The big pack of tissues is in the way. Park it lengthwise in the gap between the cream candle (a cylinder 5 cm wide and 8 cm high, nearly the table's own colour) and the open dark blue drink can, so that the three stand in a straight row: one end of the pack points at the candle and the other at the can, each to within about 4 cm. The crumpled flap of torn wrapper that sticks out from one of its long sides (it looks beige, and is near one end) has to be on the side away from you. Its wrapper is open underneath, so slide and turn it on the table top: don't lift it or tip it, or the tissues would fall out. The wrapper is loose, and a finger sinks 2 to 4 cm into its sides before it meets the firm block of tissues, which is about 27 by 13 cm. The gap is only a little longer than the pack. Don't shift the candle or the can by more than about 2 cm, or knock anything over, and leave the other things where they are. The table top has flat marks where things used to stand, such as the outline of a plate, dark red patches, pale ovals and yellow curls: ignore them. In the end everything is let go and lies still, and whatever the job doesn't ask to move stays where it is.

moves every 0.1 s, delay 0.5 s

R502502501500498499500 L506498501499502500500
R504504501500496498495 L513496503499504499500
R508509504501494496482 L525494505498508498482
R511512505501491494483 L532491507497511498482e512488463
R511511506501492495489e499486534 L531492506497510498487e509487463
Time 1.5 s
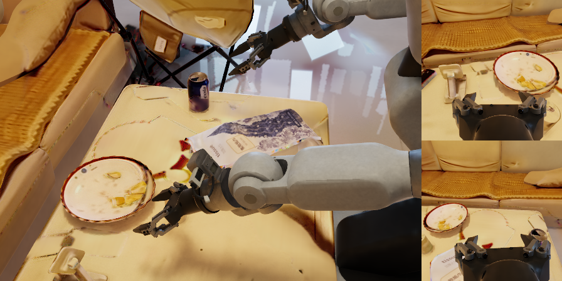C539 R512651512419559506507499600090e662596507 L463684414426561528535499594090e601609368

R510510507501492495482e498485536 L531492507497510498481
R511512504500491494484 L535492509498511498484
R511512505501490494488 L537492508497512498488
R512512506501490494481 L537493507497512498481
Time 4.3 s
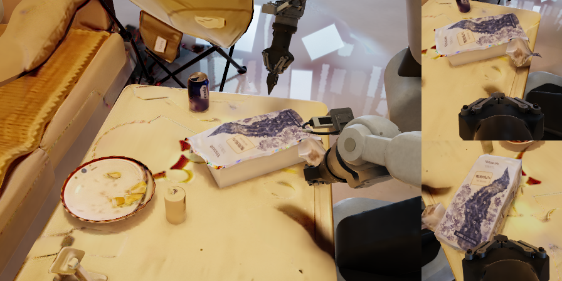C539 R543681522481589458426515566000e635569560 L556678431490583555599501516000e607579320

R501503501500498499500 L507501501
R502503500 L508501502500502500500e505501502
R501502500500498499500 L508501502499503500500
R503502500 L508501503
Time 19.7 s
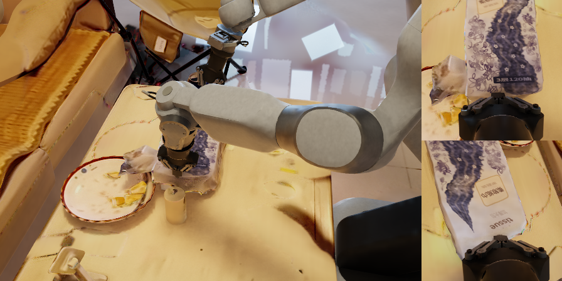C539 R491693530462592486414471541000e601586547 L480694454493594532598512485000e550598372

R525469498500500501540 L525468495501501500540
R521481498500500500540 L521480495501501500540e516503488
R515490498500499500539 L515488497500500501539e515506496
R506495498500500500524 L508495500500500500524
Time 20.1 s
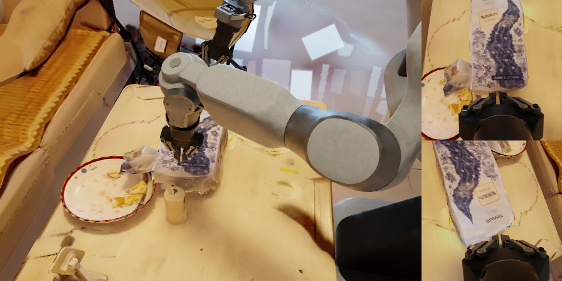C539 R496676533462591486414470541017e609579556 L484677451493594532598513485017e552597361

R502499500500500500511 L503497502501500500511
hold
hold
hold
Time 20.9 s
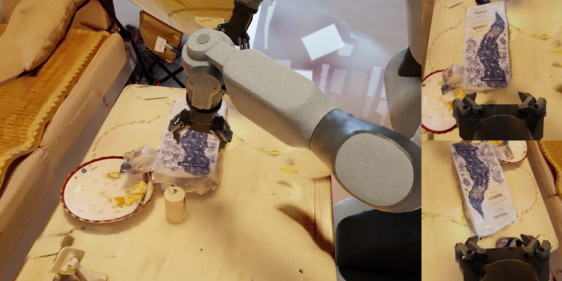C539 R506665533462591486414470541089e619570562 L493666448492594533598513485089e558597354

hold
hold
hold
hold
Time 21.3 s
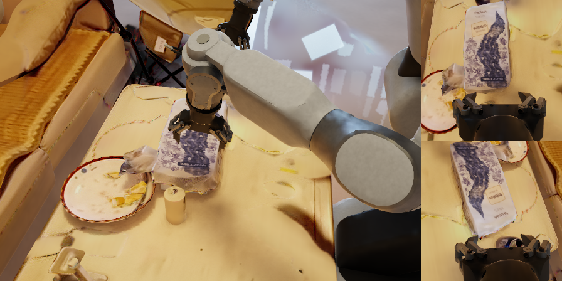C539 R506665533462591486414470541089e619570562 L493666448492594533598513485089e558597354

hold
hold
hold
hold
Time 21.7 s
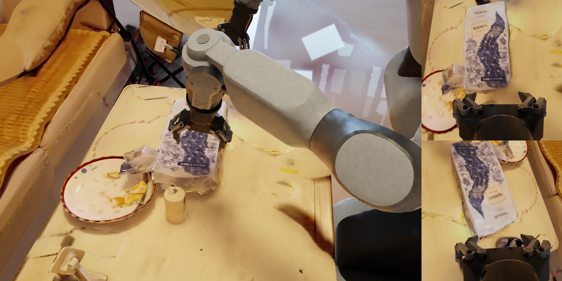C539 R506665533462591486414470541089e619571562 L493666448492594533598513486089e558597354

done
